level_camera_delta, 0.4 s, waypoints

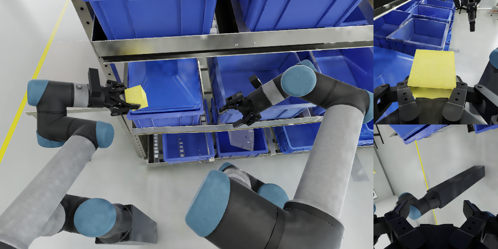R 145 640 400, -75 64 -17, 66 73 -16, 85. L -192 594 456, 82 49 29, 30 6 -95, 53. Camera 964, -1 86 51, 100 1 0

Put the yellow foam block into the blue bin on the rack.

R474457521525507540500 L669514478496526486460
